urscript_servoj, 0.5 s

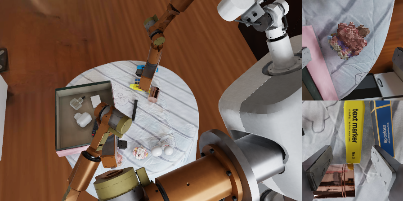R joints 50 108 -71 -66 143 27 38, 476 -23 46, 15 8 -99, 53 -85 1, 40. L joints 20 73 -51 -122 -42 128 51, 305 285 75, -1 1 -100, -79 61 1, 84. Camera -84 460 1005, 42 -38 -83, -67 -74 0
servoj([0.8772, 1.8824, -1.2406, -1.1442, 2.4948, 0.4768, 0.6578]) # right
rq_move(134) # right
servoj([0.3420, 1.2662, -0.8846, -2.1369, -0.7284, 2.2304, 0.8879]) # left
rq_move(0) # left

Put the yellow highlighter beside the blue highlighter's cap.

servoj([0.8016, 1.8692, -1.2277, -1.0819, 2.4322, 0.4897, 0.6804]) # right
rq_move(255) # right
servoj([0.2946, 1.3236, -0.9393, -2.1669, -0.7604, 2.3435, 0.8698]) # left
